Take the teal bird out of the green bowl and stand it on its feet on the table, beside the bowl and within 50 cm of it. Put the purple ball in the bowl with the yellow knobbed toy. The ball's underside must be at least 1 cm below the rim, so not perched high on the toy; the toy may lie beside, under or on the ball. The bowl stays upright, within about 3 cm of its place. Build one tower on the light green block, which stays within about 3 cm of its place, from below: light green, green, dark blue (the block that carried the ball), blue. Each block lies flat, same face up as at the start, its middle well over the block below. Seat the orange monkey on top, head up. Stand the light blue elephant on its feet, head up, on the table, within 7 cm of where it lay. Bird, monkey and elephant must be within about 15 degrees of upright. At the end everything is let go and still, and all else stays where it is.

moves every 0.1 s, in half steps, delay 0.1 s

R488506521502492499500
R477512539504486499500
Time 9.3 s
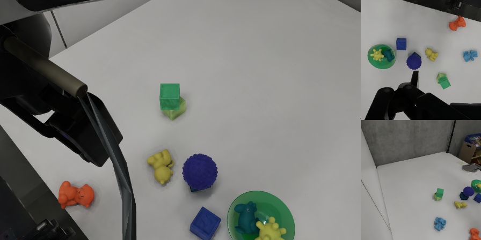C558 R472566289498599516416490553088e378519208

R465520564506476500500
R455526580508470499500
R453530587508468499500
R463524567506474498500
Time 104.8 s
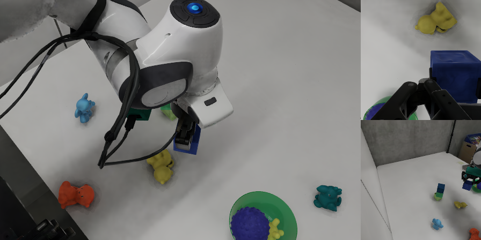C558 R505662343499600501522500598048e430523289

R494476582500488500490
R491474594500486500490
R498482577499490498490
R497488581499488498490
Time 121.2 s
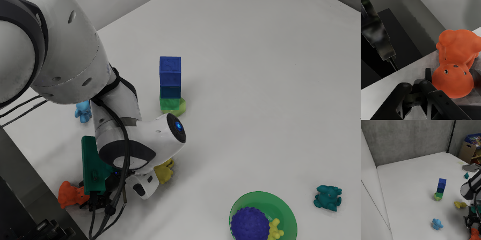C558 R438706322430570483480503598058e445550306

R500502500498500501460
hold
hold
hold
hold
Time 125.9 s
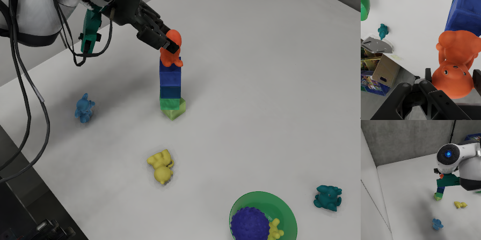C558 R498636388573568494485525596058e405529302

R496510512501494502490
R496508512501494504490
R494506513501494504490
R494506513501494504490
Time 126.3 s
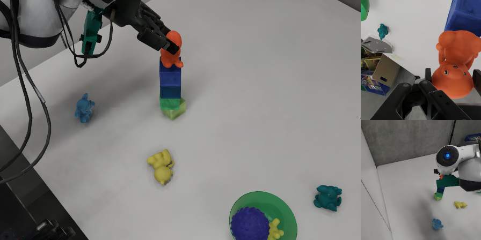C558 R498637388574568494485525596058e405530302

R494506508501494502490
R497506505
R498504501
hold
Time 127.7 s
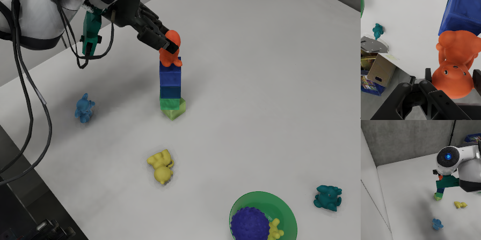C558 R497639390573568497482524595058e405530303

R499518498
R499520498
R499514498
R500510500
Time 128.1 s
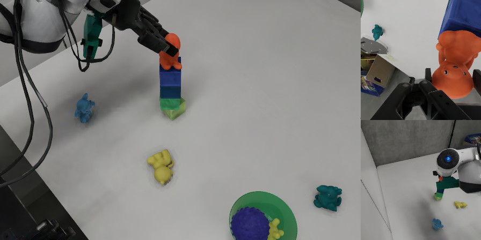C558 R497641389573568497481525595058e405531303

R500506500
R500504500
hold
hold
hold
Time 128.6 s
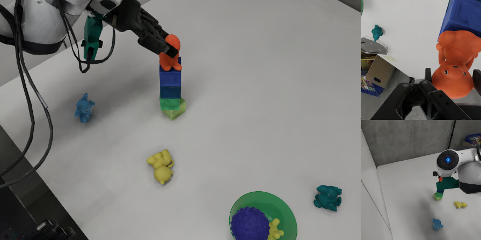C558 R497641389573568497481525595058e405531304

hold
hold
hold
hold
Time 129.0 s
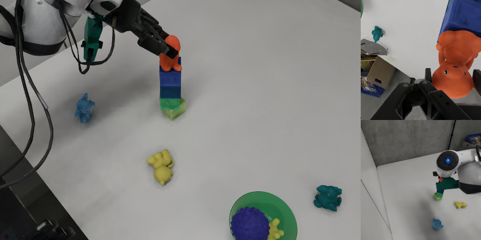C558 R497642389573568497482524595058e405532304

hold
hold
R500498500500500500530
R500498500500500500530
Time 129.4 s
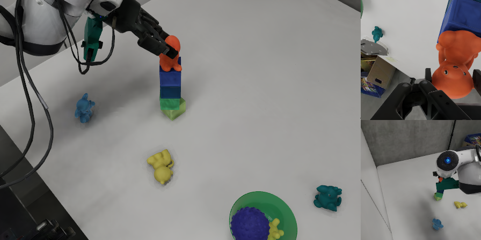C558 R497642389573568496482524595058e405532304

R500498500500500500530
R500498500500500500522
R500498500500500500514
R500498500500500500505
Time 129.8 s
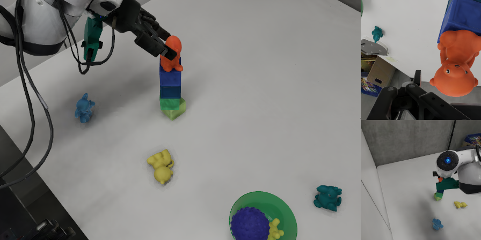C558 R497642389573568496482524595085e405532304

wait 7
R496492501
R492486501
R482472502
R473458501
R463446497
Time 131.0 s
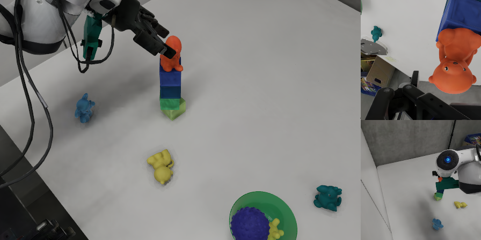C558 R497641390573568497482523596088e405531304

R460440492
R454432488
R450426483
R441412482494500502500
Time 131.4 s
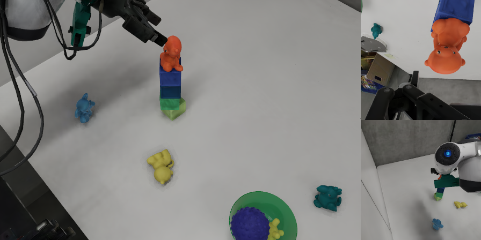C558 R492633392573568498482522596088e403527300

R434400478494500502500
R448426475492500503500
R466456473492500503500
R484486472492500503500
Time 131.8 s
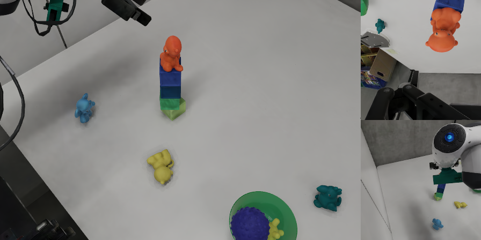C558 R484620393574568499482521596088e402522293

R495502472492500503500
R496506474492500503500
R495504478494498502500
R494500483
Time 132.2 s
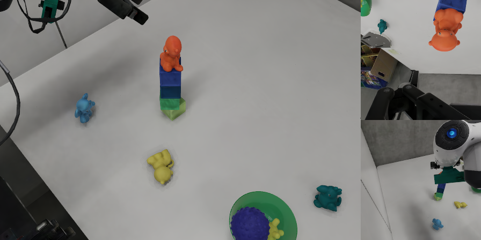C558 R484619392573568498482522596088e402521292

R494496487
R496494493
R497496497
hold
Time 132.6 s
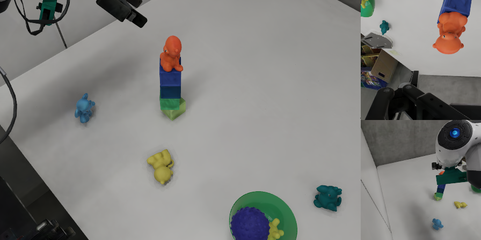C558 R483619390573569497482524595088e402520290

hold
hold
hold
hold
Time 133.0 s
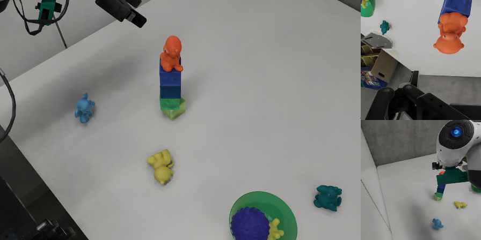C558 R483619390573569497481524595088e402519290

hold
hold
hold
hold
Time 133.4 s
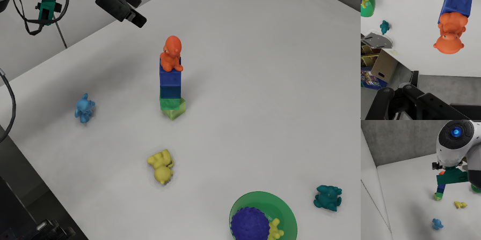C558 R483619390573569497481524595088e402519290

hold
hold
hold
hold
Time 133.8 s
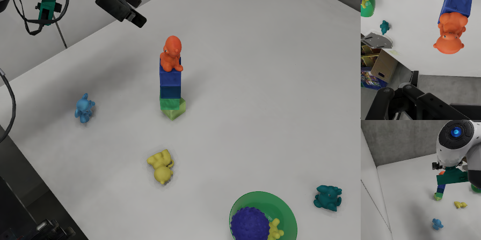C558 R483619390573569497481524595088e402519290

hold
hold
hold
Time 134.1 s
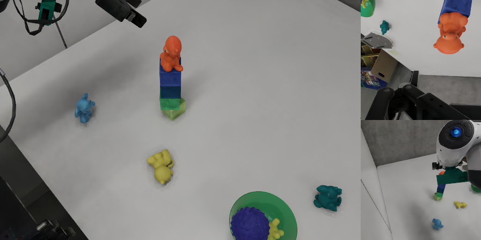C558 R483619390573569497481524595088e402519290

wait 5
R501498504
R501498504
R501498504
done
